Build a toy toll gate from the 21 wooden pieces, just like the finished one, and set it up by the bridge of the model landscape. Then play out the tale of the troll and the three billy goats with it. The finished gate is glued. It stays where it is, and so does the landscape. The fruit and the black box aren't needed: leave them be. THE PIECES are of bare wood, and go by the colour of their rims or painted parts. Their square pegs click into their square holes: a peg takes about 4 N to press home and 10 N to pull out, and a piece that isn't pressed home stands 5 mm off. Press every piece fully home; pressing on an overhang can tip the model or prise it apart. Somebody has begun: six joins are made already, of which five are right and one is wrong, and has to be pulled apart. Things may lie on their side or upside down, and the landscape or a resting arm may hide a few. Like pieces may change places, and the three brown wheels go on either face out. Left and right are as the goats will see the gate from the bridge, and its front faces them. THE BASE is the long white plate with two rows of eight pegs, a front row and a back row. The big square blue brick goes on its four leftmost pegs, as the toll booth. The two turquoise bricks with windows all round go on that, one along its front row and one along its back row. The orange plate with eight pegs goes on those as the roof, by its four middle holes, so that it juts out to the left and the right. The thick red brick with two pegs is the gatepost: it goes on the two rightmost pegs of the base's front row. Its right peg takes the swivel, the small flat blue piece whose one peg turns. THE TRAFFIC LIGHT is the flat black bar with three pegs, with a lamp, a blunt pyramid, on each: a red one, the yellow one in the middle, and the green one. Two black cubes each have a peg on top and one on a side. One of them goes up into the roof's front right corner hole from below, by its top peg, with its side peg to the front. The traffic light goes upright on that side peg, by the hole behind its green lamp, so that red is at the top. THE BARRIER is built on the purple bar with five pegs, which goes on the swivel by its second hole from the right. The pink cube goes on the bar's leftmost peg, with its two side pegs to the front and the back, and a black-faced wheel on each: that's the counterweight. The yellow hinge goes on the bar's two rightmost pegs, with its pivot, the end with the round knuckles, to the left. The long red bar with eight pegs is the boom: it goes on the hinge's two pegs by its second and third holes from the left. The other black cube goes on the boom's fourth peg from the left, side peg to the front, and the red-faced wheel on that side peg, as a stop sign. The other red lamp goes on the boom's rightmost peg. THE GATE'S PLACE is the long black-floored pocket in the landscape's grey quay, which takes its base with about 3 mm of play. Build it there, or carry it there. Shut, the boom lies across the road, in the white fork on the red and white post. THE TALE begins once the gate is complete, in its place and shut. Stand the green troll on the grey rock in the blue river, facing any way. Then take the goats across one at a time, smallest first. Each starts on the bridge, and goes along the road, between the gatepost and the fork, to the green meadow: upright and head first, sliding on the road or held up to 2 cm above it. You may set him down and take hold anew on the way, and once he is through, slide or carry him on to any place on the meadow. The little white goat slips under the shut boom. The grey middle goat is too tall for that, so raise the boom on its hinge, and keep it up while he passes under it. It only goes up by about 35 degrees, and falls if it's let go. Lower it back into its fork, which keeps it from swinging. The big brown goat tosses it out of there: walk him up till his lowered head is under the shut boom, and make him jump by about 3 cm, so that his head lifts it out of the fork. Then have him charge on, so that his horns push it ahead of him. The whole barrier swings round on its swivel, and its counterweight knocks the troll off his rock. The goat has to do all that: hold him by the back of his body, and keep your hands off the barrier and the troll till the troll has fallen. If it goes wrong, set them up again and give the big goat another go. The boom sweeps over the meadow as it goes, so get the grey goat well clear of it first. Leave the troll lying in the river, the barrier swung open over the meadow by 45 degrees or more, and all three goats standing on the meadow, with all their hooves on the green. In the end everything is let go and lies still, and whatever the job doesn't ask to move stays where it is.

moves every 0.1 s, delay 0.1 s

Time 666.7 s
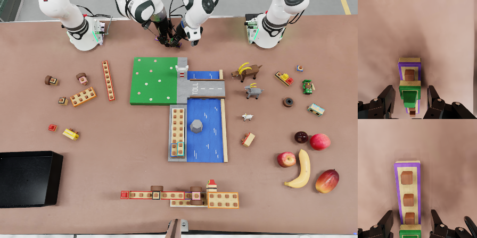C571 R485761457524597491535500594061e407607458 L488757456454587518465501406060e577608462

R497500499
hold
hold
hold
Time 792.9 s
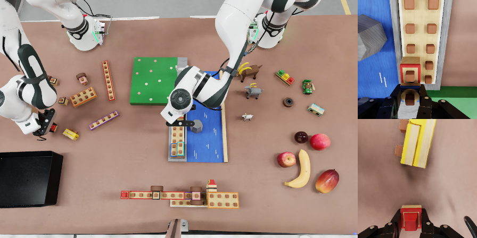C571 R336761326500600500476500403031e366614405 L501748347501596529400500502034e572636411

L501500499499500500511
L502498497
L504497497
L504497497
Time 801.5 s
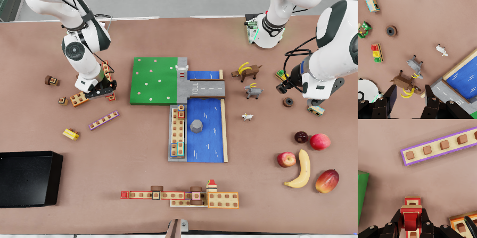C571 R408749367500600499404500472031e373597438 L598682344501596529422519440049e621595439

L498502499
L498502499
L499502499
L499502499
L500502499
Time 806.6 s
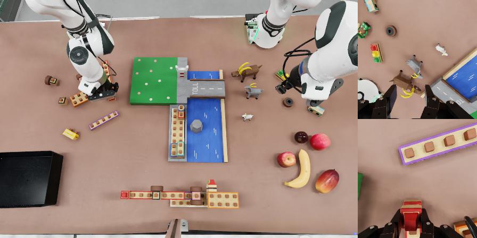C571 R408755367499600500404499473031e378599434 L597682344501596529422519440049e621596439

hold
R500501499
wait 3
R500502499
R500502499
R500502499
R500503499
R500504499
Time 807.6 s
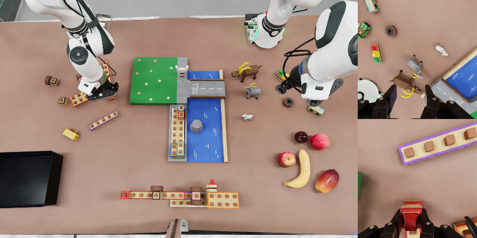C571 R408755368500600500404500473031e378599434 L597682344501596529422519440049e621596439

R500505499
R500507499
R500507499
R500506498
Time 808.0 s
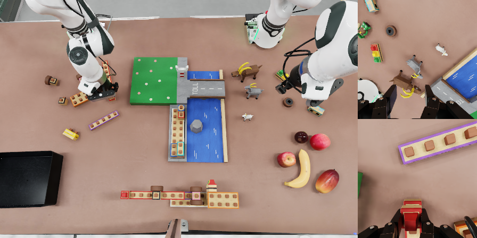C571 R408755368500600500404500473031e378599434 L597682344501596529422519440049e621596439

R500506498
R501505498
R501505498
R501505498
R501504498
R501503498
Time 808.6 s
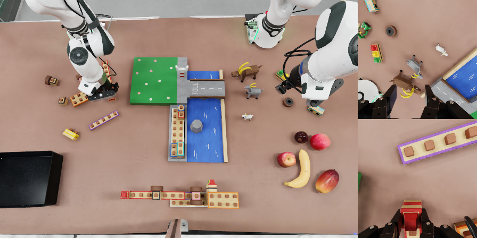C571 R408756368500600500404500472031e378599433 L597682344501596529422519440049e621596439

R501502498
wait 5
R499502500
R498504502501500501490
R497505503
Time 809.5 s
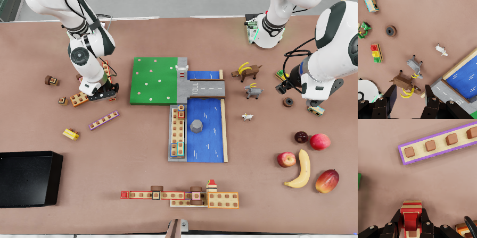C571 R408757368500600500404500472031e379600432 L597682344501596529422519440049e621596439

R496506504502500502490
R495507505
R494508506
R494508507
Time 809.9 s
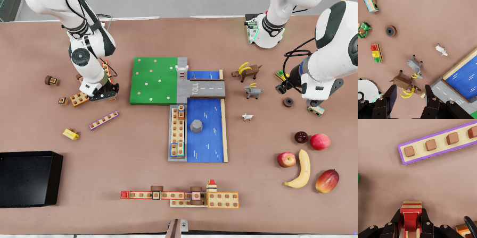C571 R408758368499600500404499472031e380600432 L597682344501596529422519440049e621596439

R494509507502500502490
R495505505
R497502503501500501490
R497502503
R497502503
R497502503
R497502503
R497502503
R497502503
R497502503
R497502503
R497502503
R497502503
R497502503
R497502503
R497502503
R498501502 L512508500500498501512
R499501501 L525516499500497502512
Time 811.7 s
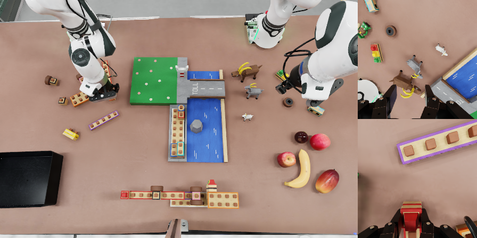C571 R408758368499600500404499472031e380600432 L597682344501596529422519440049e621596438

R499500501500500500490 L530519500500497503512
R499500501500500500517 L536524502500497504500
R499500501500500500517 L537526504501497505500
R499500501500500500517 L537528505501496505500
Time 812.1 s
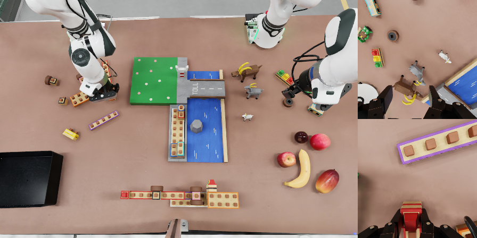C571 R408758368499600500404499472035e380600432 L607687342498596529423517438061e622596438

R500500501500500500510 L527522506501497504500
R502491499 L527523505500497504500
R503484497 L528523505500497504500
R504478496 L533526504500496505500
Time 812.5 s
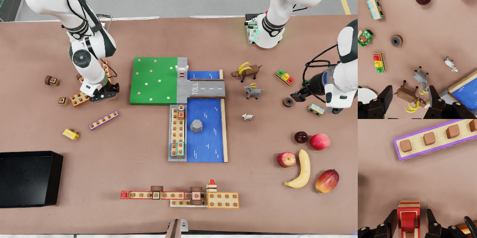C571 R407760369498600502404498472048e381601431 L617694342494595529425515435061e624596437

R503478497 L527522504501497504500
R503474499 L529523504501496505500
R502471501 L530524503501496505500
R502469502 L534527503501496505500
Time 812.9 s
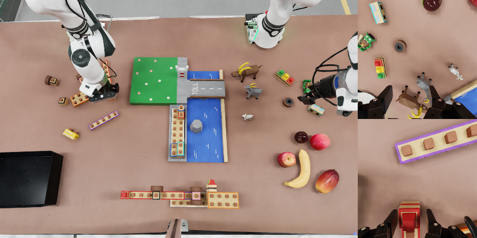C571 R407757368498600501404498472048e379600432 L627700342489595529427512433061e625596435

R502472502 L527522503501497504500
R498473503 L528523503501497504500
R494473504 L528524503501496505500
R490473506500501500500 L533526502501496505500
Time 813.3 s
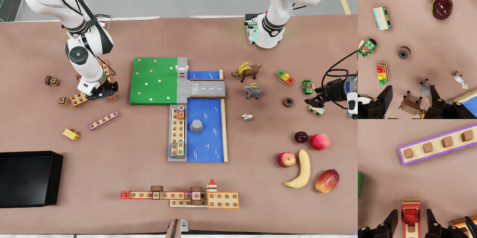C571 R407753367498600501404498472048e376598435 L638707342483594529429509430061e625598431

R491475507 L527522502501497504500
R483475510501503500500 L530522502501497504500
R475475512501504500500 L530522500501497504500
R466474513502506501500 L535523498501496504500
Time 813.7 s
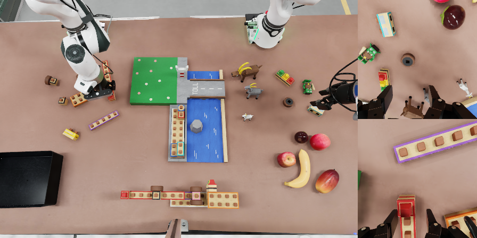C571 R404749368497600502404498473048e372597437 L646713343477593529431506427061e626600426

R471476511501505500500 L529519498501497503500
R467476513501506501500 L531520498502497503500
R462478514502507501500 L531521498502497504500
R456478516503508502500 L535523498502496504500
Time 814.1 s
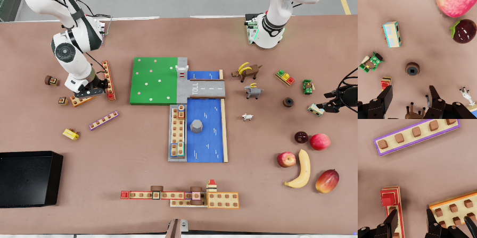C571 R395746370495600505403496478048e367595441 L656720342472592528434504425061e626604419

R463480513502506502500 L528518500503497504500
R462481513502507502532 L529519502503497504500
R461482514502508503532 L529520501503498504500
R456483516502509504531 L532522501503498504500
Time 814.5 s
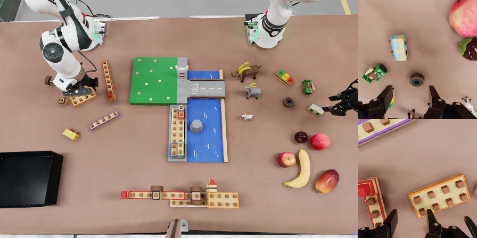C571 R383744372492599510402494484056e361594445 L666727342468591528437502422061e629609411

R464485513501507503517 L525518501503498504500
R463485513501508503505 L522520502503498504500
R461484514502508503500 L519521502503498504500
R456484515502509504500 L519524502503498504500
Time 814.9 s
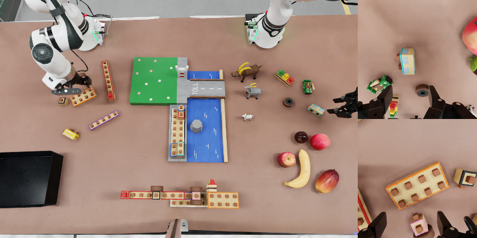C571 R372742375488598515401490491080e358594448 L675734342464589528439501420061e632615404

R464485512501508503500 L514518502503499503500
R463485512501508504500 L505518504502499503500
R461486513501508505500 L495518506502499503500
R456486514501509505500 L488519507
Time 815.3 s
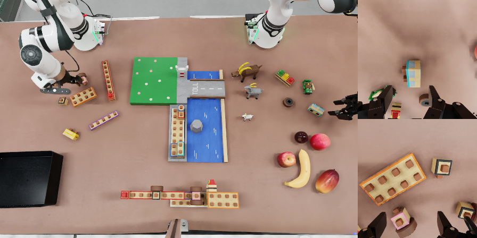C571 R360741378486597520401486498080e355594450 L680742343462588529441500419061e635621399

R464486511500507504500 L489514507
R462487511500507504500 L492509506
R460487512501507505500 L495503505
R455488513501508506500 L496499504
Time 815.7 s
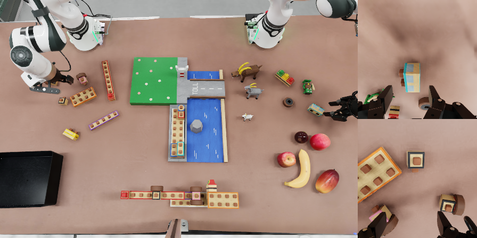C571 R347740382482595525402480505080e353594451 L678747344460587530441501419061e635623397

R464488510500507505500 L496497504
R464491509500507505500 L496497504
R465493509500506505500 L496497504
R465494509500505505500 L496497503
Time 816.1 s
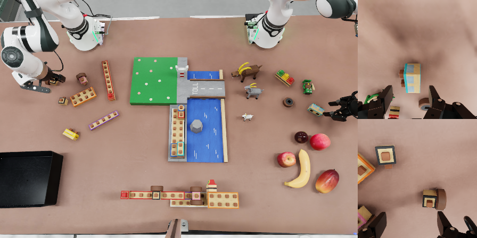C571 R338740385481594528403477511080e352594452 L679747344460587530441501419061e635623397

R468496508500505505500 L496496503
R476501507500504504500 L496495502
R483505506500503504500 L497496501
R487508505500502503500 L498498500
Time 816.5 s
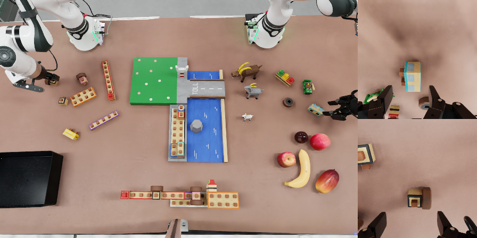C571 R330741387480593530404475515080e352594452 L678747345459587529441500419061e635622398

R490510504500501503500
R491510502499501503500 L502501501
R491510501498501503500 L503501501
R491509501498501503500 L503501501
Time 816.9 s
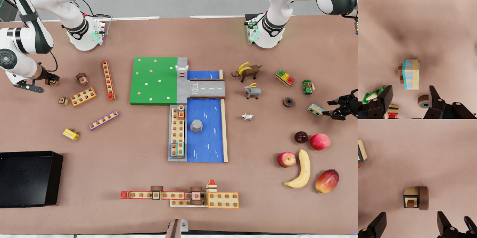C571 R328744389479592532405473515080e353594449 L677746345459587529441499419061e635622398

R491509502498501502500 L502501500
R493506501498501502500 L501501500
R494503500497500502500
R495501499497500502500
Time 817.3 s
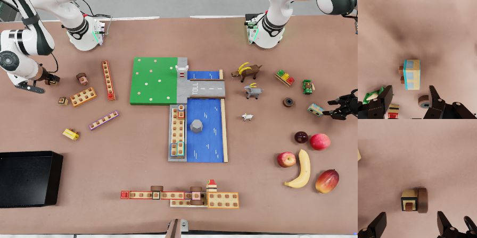C571 R327746390478592533405472516080e353595446 L677746345459587529441499419061e635622398

R496500498497500501500 L502501500
R496499498497500501500 L502501500
R496499498497500501500 L502502500
R497499499 L501502500
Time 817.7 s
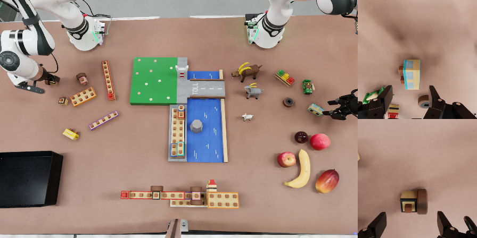C571 R327746389477592532405471515080e353595446 L677746345460587529441499419061e635622398

L501502500
hold
R501498500
R502498500
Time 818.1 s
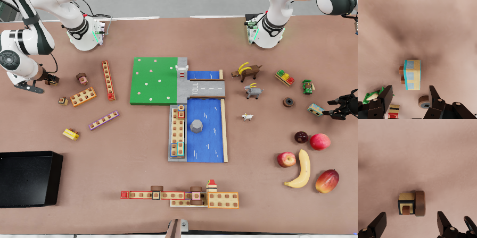C571 R326746389477592531406471516080e353595446 L677747345460587529441500419061e635622398

R502497500
R502497501 L501499498
R502498501 L501499498
R501498501
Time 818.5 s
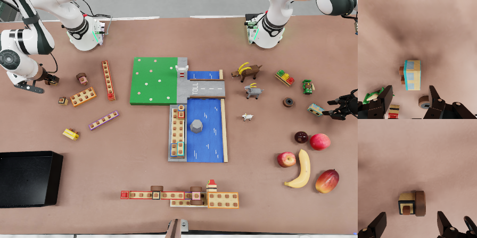C571 R326746389477592530406471516080e353595447 L677747345460587529441500419061e635622398

hold
hold
hold
hold
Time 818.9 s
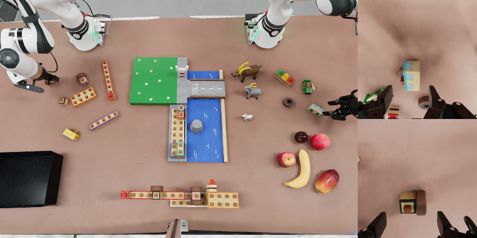C571 R326746389477593529406472516080e353594448 L678747345460587529441500419061e635622398

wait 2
R498509504 L496508504
R496516507 L492514507
R495521508 L490519508
R494524506 L488521508
R493524504 L487520506
R492523502 L488517505
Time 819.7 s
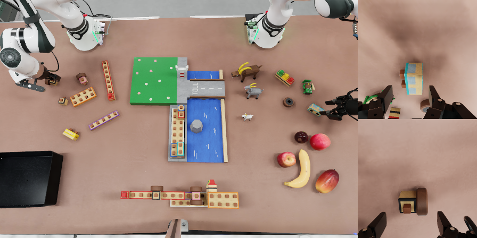C571 R326749392478593529405473517080e353595446 L676751347461586531441502420061e634623397

R492521501 L489514503497499501500
R492519500 L489512502497499501500
R493515500 L490509500497499502500
R493515500 L490509500497499502500
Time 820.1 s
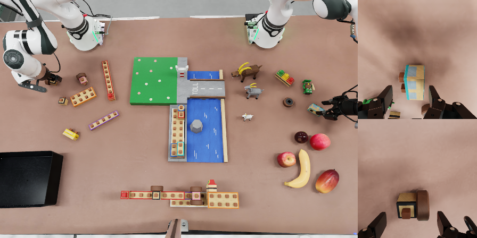C571 R325753393478593530405472517080e354595442 L675754349461586532440504420061e633624396

R494515500 L490510500497499502500
R494514500 L491510500496499502500
R494513500 L492508500496499502500
R495511499 L492506500496499502500
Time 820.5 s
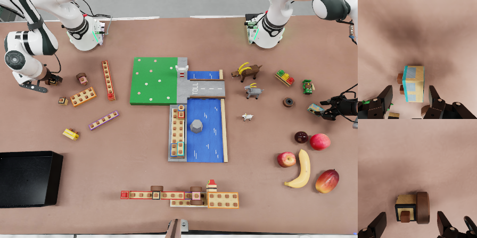C571 R325755394478593530406472517080e354596440 L674756349461586533441504420061e633625396

R495509498 L493504499496499502500
R495508498 L493504498496499502500
R496508498 L493503498496499502500
R496507498 L494502500497500501500
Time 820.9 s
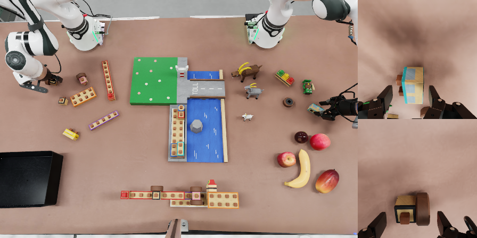C571 R325756394478593530406472517080e355596438 L674757349461587531441502419061e633625396

R496506498 L495500500
R497503498 L496498500
R498500497 L497496499
R500498497 L498495500
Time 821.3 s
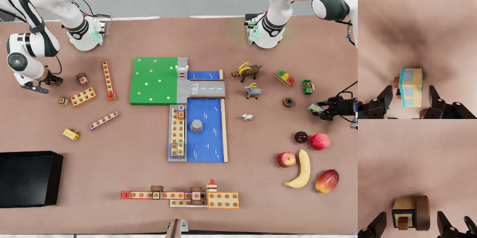C571 R324758394477592530406471516080e356597435 L673758349460587530441501419061e633624396

R501498497 L499496500
R502498499 L499498500
R503499501 L500499501
R503499501
